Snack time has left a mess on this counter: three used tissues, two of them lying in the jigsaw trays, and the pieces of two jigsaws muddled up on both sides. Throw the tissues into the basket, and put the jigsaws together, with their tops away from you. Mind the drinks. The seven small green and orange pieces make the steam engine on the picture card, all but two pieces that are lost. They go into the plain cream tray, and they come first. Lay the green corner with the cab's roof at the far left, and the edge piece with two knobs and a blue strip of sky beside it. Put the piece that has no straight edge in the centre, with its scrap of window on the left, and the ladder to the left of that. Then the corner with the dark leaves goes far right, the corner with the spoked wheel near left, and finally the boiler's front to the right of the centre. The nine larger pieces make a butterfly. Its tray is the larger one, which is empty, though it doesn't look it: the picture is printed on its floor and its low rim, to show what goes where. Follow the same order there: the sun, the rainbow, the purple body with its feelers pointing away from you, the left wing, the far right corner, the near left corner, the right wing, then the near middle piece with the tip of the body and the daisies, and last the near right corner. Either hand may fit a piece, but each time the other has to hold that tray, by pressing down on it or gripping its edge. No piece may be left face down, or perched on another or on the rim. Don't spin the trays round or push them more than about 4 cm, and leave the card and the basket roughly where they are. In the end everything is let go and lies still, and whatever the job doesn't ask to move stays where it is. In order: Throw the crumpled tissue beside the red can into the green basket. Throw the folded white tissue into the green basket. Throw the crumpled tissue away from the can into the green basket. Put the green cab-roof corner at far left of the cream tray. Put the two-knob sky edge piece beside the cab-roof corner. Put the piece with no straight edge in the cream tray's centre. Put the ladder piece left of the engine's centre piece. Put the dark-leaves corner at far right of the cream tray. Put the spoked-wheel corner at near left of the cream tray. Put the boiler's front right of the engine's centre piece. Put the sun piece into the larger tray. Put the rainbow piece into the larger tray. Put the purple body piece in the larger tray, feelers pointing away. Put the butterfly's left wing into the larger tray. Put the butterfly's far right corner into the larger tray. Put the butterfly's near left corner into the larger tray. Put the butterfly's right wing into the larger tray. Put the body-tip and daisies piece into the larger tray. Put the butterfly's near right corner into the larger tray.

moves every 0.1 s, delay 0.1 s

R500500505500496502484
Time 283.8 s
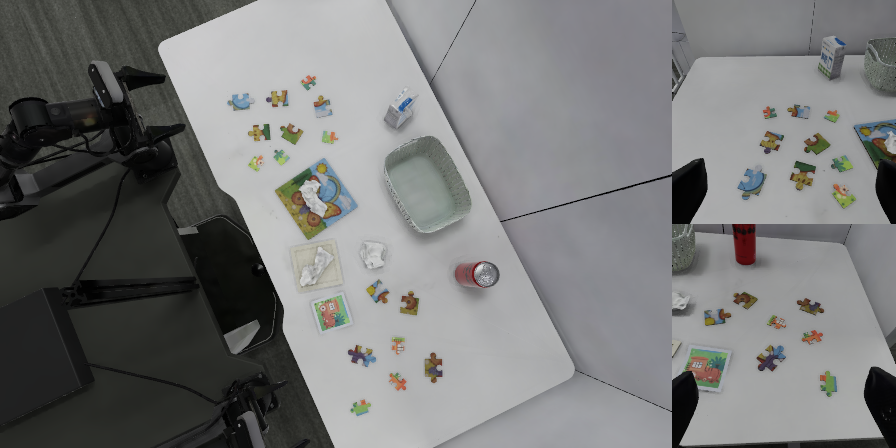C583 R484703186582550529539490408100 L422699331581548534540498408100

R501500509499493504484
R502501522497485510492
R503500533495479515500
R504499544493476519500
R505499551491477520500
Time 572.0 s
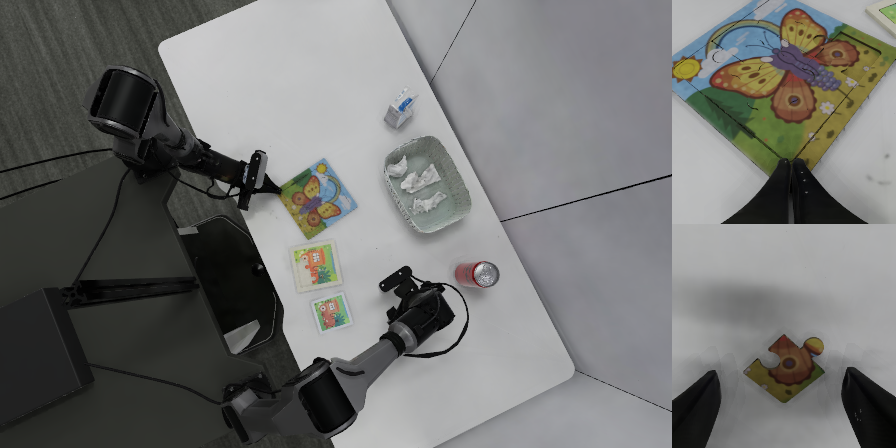C583 R545754231500600500581500559072 L466758299569570479472499404000

R501502499 L498502500
R500501499 L498502501
L498502500
L498502500
L498502500
L498502500
R503505499 L498502500
R505511497500501500500 L498502500
R505513497 L498502501
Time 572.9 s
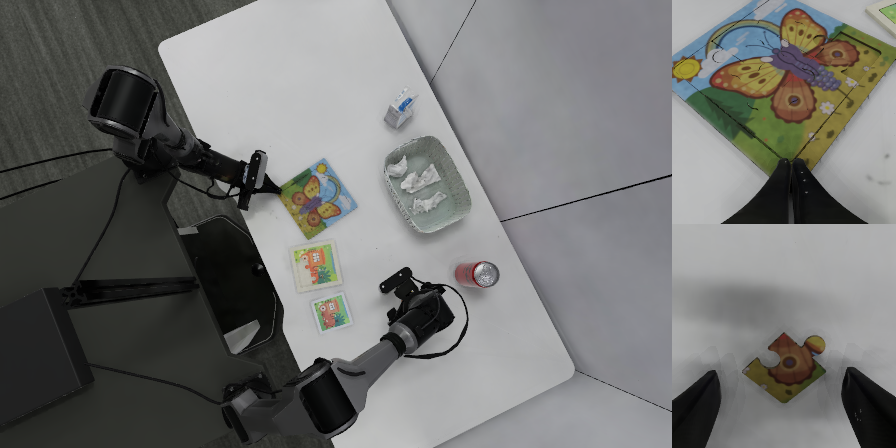C583 R546755231500600500581500559072 L466758299569570479472499404000

R503513498 L498502500
R501510500 L498502500
R500508501 L498502500
R500505500 L498502500
R500502500 L498502500
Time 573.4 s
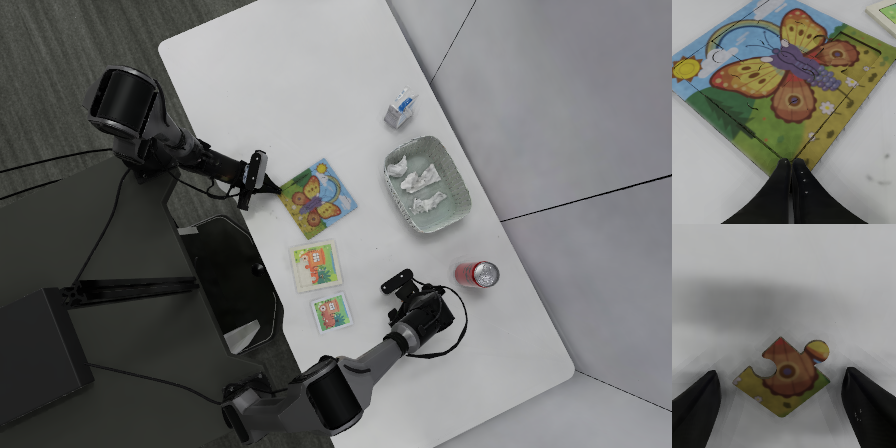C583 R547759230500600500581500558072 L466758299569570479472499404000

L498502500
L498502500
L498502501
L498502500
L498502500
L498502500
L498502500
L498502500
L498502500
L498502500
L498502500
R500501500500500500481 L498502500
R500501500500500500481 L498502500
R500501501500500500491 L498502500
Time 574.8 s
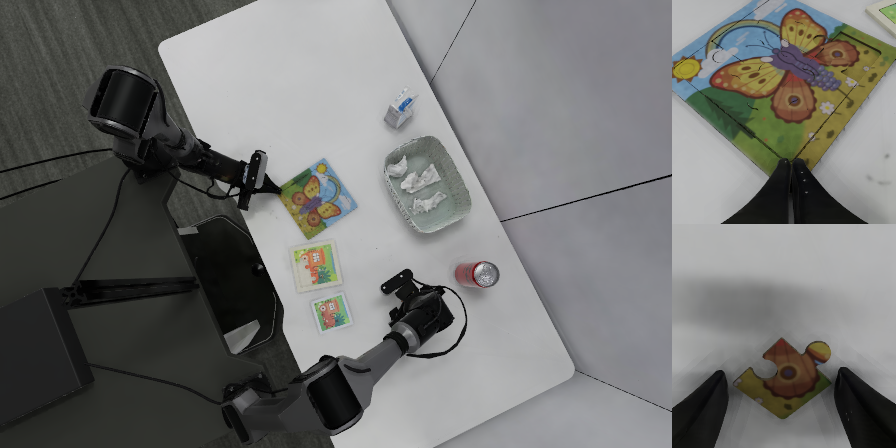C583 R547759230500600500581500558056 L466758299569570479472499404000

L498502500
L498502500
L498502500
R500494501 L498502500
R500488501 L498502500
R495480505502502498500 L498502500
R492472509503504497500 L498502500
R478475520503510498500 L498502500
R465482531503515500500 L498502500
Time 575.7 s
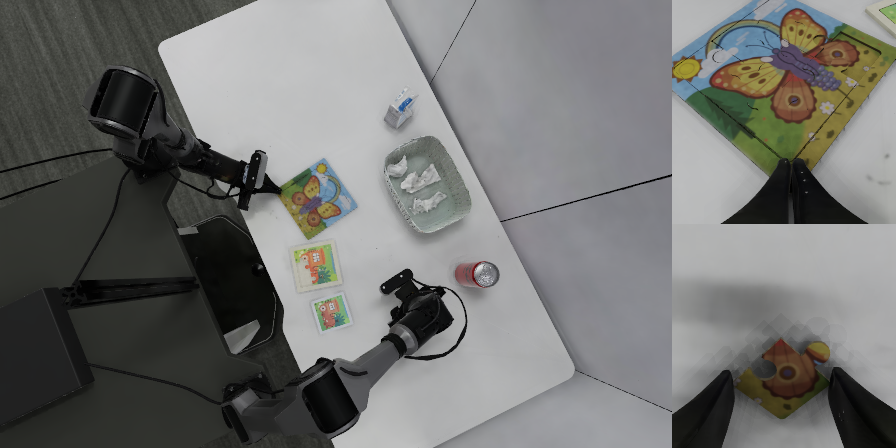C583 R544755233502600501585497553056 L466758299569570479472499404000

R450490542502519503500 L498502500
R444493547502522504500 L498502500
R441493550503524503500 L498502500
R440492551503525502500 L498502500
R440492551504525502500 L498502500
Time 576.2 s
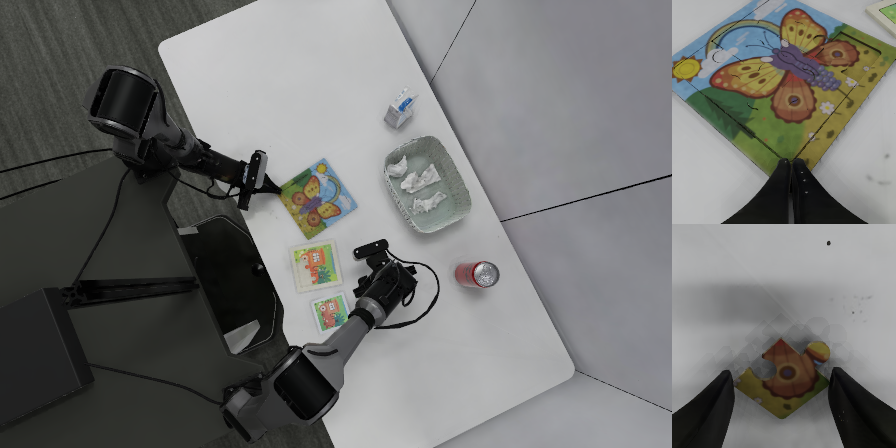C583 R524755248499600500595500530056 L466758299569570479472499404000

R441492551505525502500 L498502501
R441493551506525502500 L498502500
R440493551506526503500 L498502500
R444493547506524503500 L498502500
R450494544506522503500 L498502500
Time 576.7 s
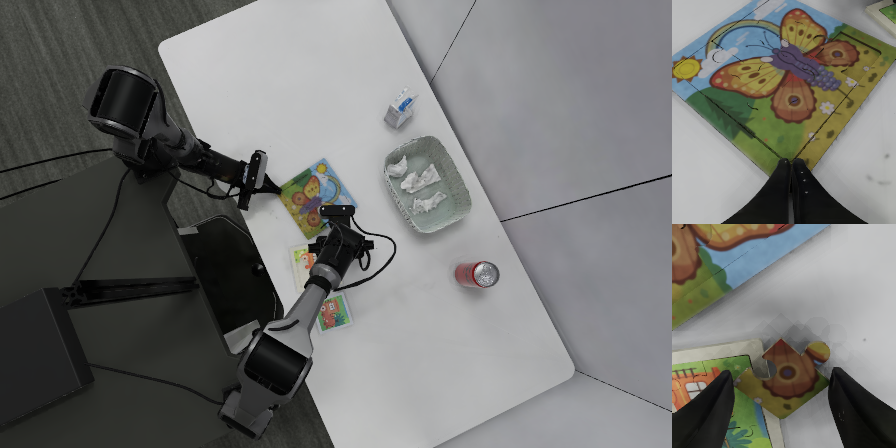C583 R498754269500600505600501495056 L466758299569570479472499404000

R464495533505517502500 L498502500
R474496524504513502500 L499502500
R483498517500507501500 L498502500
R489501513497504500500 L498502500
R493500508497502500500 L498502500
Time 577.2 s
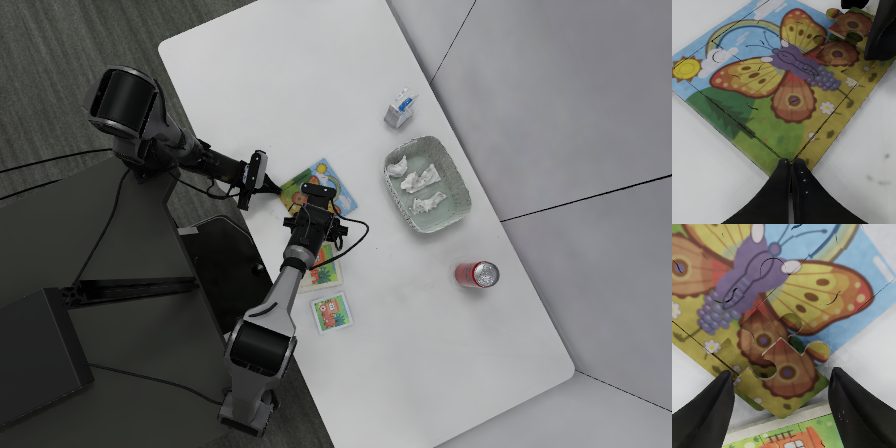C583 R490756278500600507598501482056 L466758299569570479472499404000

R494498502 L498502500
R497495500 L498502500
R498494500 L498502500
R498494500 L498502500
R498494500 L498502500
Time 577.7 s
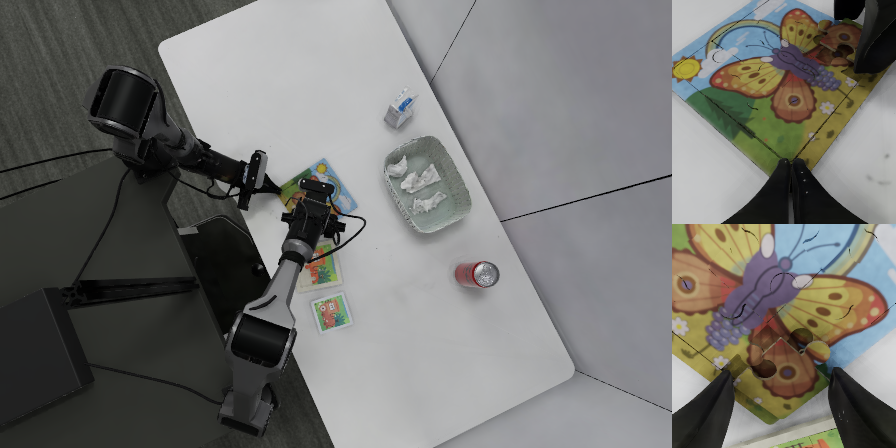C583 R489757278500600505598501481056 L466758299569570479472499404000

R498495501 L498502500
R499496501 L498502500
R499497501 L498502500
R500497500 L498502500
R500498501 L498502500
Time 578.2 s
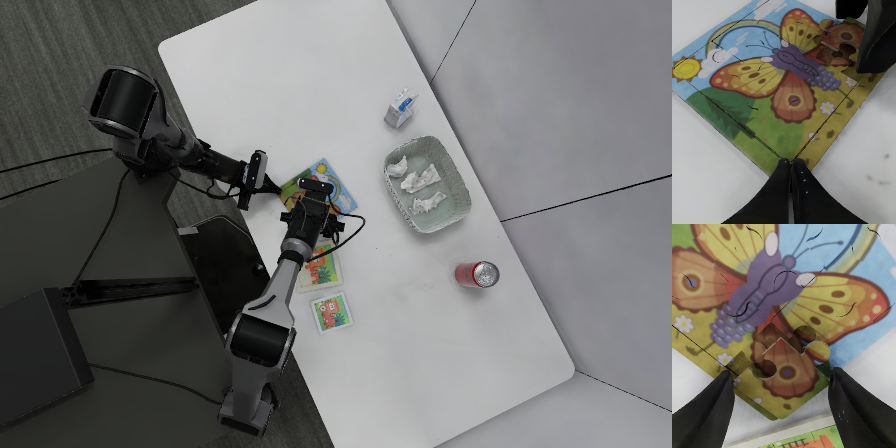C583 R489756278500600505598501481056 L466758299569570479472499404000

R500498501 L498502500
R500498501 L498502500
L498502500
L498502500
L498502500
L498502500
L498502500
R499502502499500500500 L498502500
R497505504497500499500 L498502500
R496506504496500499500 L498502500
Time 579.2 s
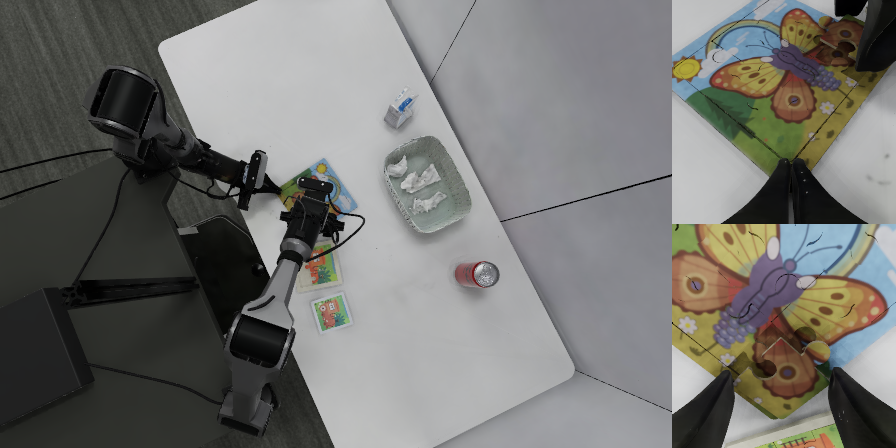C583 R488755280501600505598500481056 L466758299569570479472499404000

R496510503495500499500 L498502500
R497510500496501500500 L498502500
R499509498 L498502500
R500507497 L498502500
R500507497 L498502501
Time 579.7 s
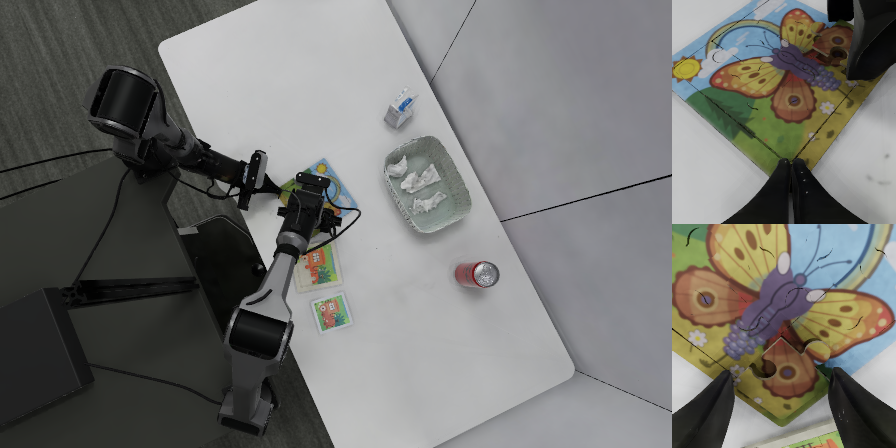C583 R487755280502600503598499481056 L466758299569570479472499404000

R500507498 L498502500
R500507498 L498502500
R500506498 L498502500
R500504498 L498502500
L498502500
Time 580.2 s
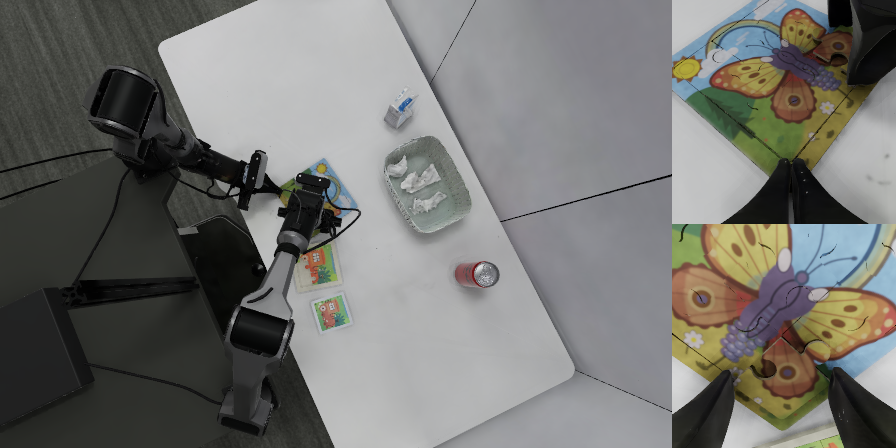C583 R487757280501600501598499481056 L466758299569570479472499404000

L498502500
L498502500
L498502500
L498502500
R500501499499499500500 L498502500
R500501498498499500500 L498502500
L499502500
L498502500
R501499501 L498502500
R501499502 L498502500
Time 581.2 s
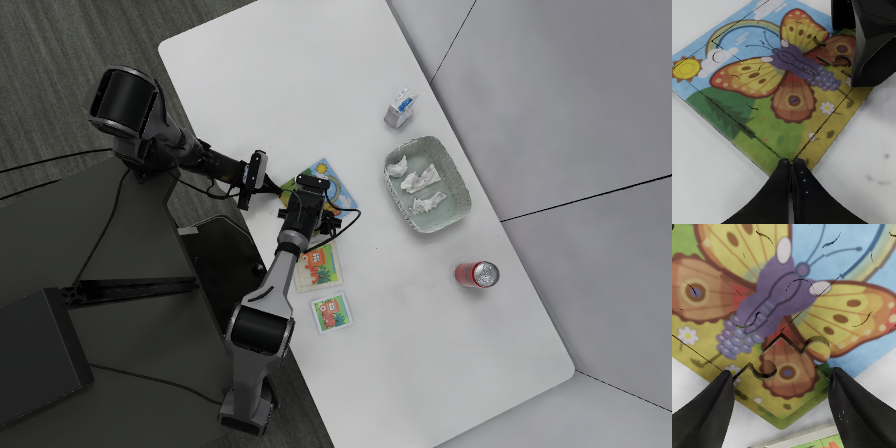C583 R487758279501600499598499481056 L466758299569570479472499404000

L498502500
L498502501
L498502500
L498502500
L498502500
L498502500
L498502500
L498502500
L498502500
R500500500500500499508 L498502500
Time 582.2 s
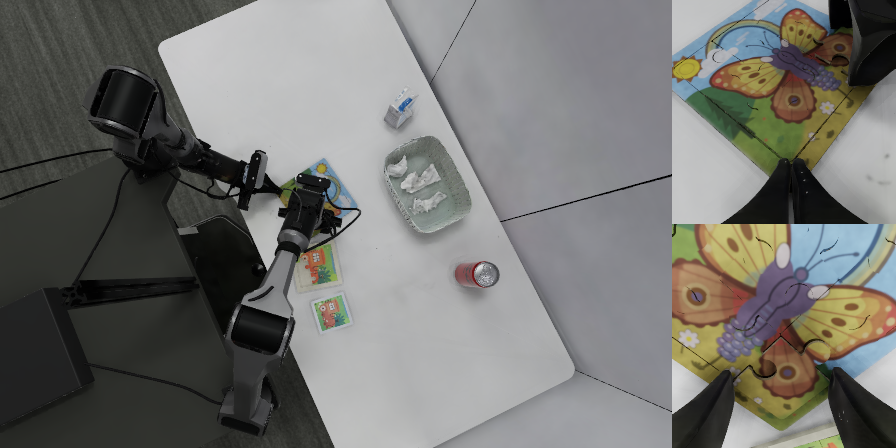C583 R487757280501600500598499481056 L466758299569570479472499404000

R500500500500500500508 L498502500
L498502500
L498502500
L498502500
L498502500
L498502500
L498502500
L498502500
L498502500
L499502500
L498502500
L498502500
L498502500
L498502500
L498502500
L498502500
L498502500
L498502500
R500492500 L505496499499501497500
R500484500 L511489497498501493500
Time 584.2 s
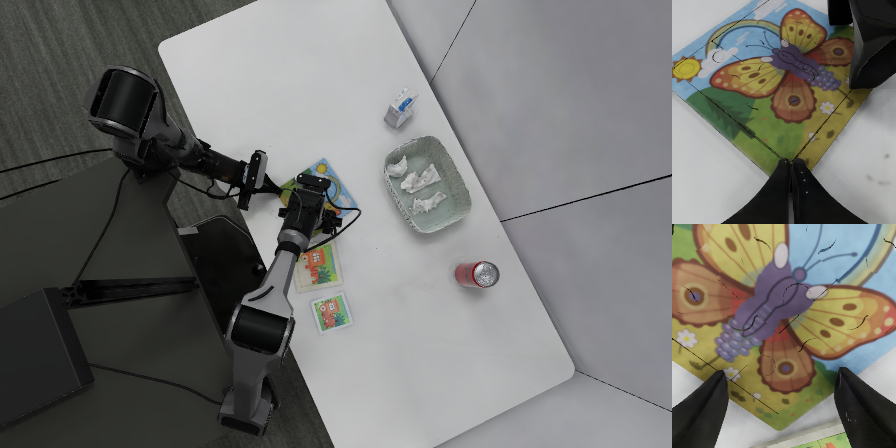C583 R488757280502600499598498481063 L466758299569570479472499404000

R502467494504502498500 L515485496497500491500
R505451488508503497500 L519481494497501489500
R512444472509507497537 L516475495497500489500
R519447457507511498537 L515468496497500489500
R526466440502517500522 L515450499496499484500
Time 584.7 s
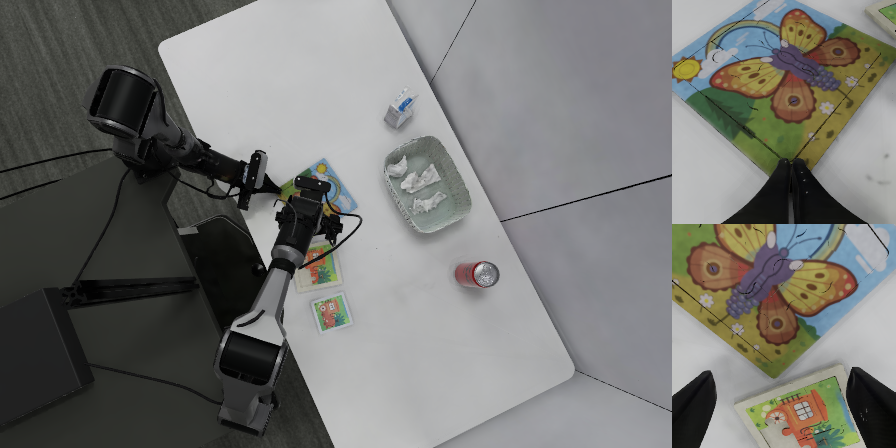C583 R490740273504600507597497477095 L466757299569570479472499404000

R529481430498521502500 L515435501494499479500
R529493425495524503500 L512433508495496481540
R529497423495526504500 L509437514496494484540
R528498424497529504500 L506453521499492494540
R528498424498530504500 L505467526500491501540
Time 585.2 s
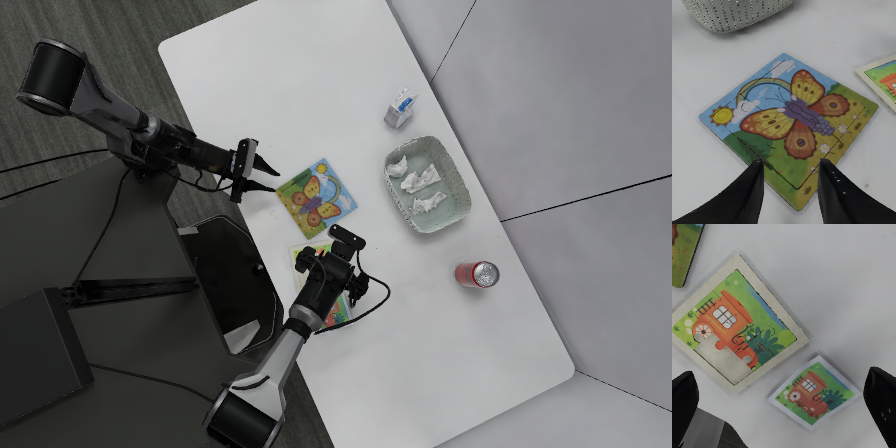C583 R505735239502600500582498443099 L465740304575564482478499402052

R524498431498530503500 L506476527501490506540
R521498438499528502500 L506478527502489508540
R514498455500522501500 L507479527502489510524
R509498469500516501500 L507479528501489512509
R504499484500509501500 L507480529501488515500
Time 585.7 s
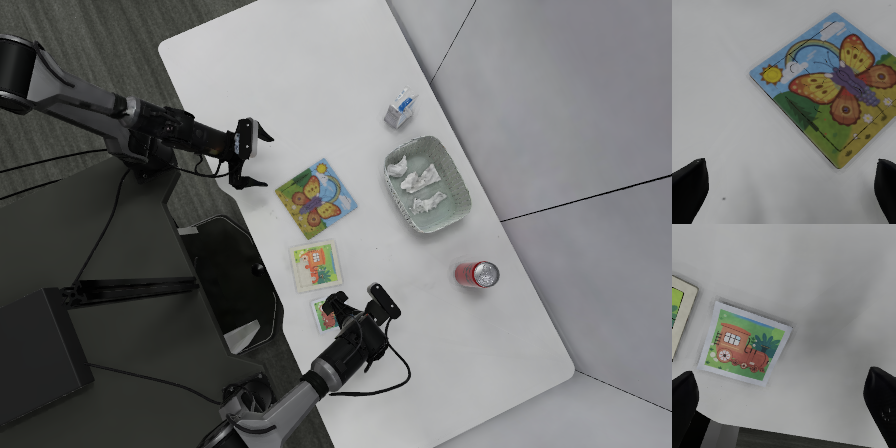C583 R512735219499600498561499421099 L461739316555584495494498400099

R500499492500505501500 L507480529501488516500
R498499496 L508482528500489516500
R498499497 L508486526500490516500
R498499498 L510488520500493510500
R498499498 L512488514500495504500
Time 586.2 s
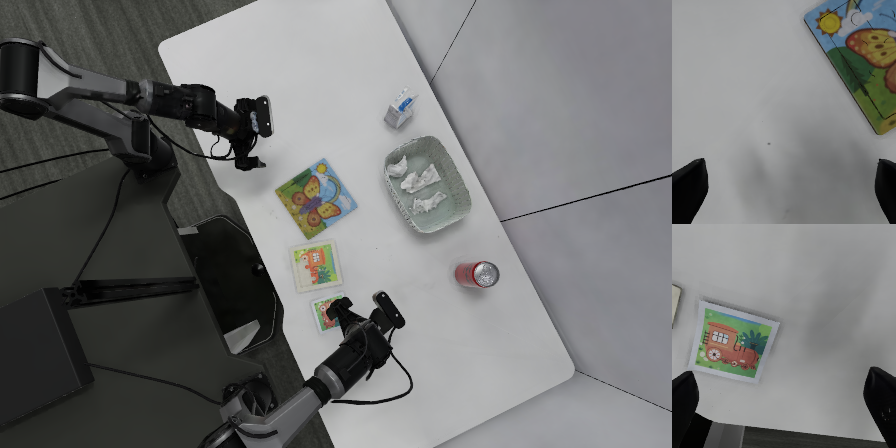C583 R513735218499600498559499420099 L458737324526596500507498400099

R498499498 L515488509501497498500
R499500498 L517488506501498494500
R499500499 L519488505501499491500
L519488505501499490500
L520488505501499490500
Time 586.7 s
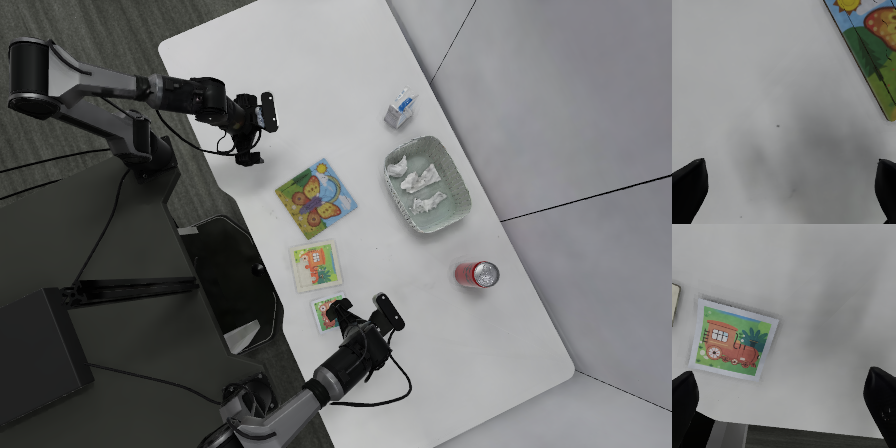C583 R512734217499600498558499419099 L456737325520598500509498400099

L520488504501499490500
L518490503501500491500
L513492503501500493500
L508495502501500495500
L504496501
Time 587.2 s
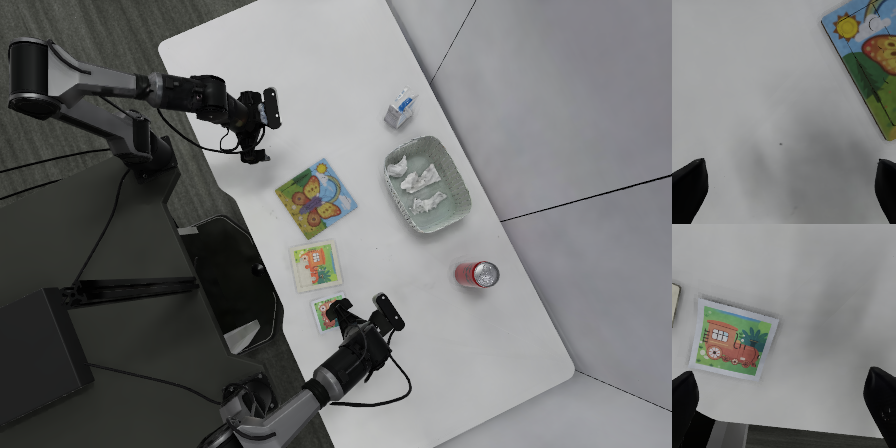C583 R512734217499600498558499419099 L461735326527596501510498401099

L502497500
hold
hold
hold
hold
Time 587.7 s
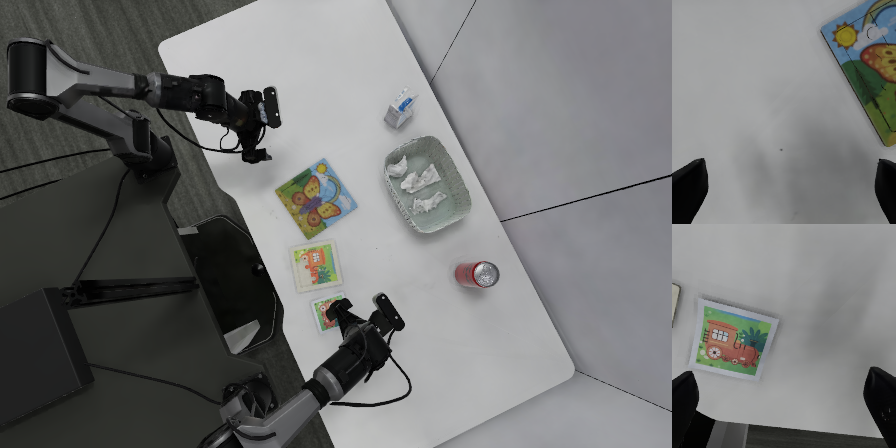C583 R512734217499600498558499419099 L461734326528596501510498401099

hold
hold
hold
hold
hold
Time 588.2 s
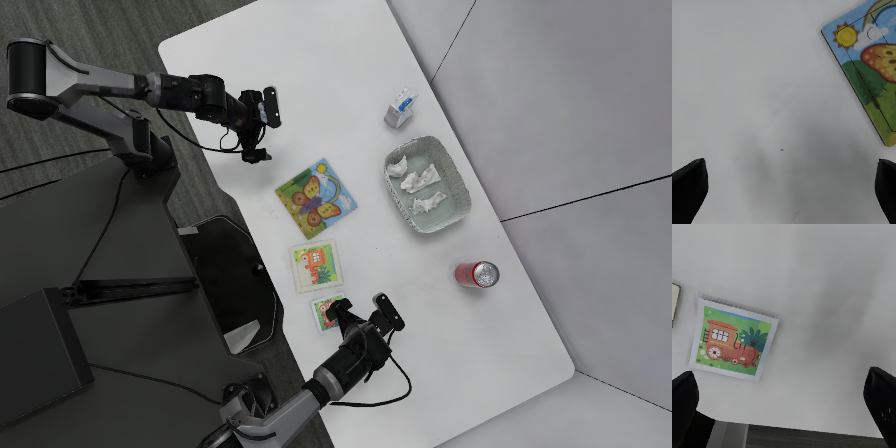C583 R512734217499600498558499419099 L461734326528596501510498400099

hold
hold
hold
hold
hold
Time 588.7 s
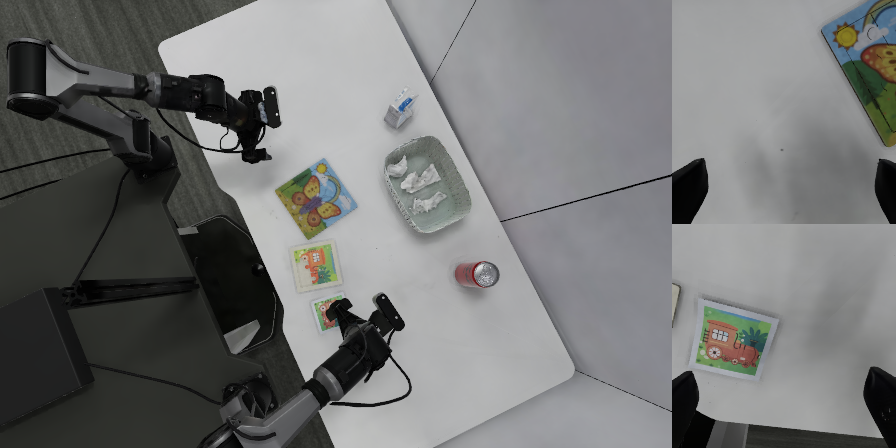C583 R512734217499600498558499419099 L461734326528596501510498401099

done
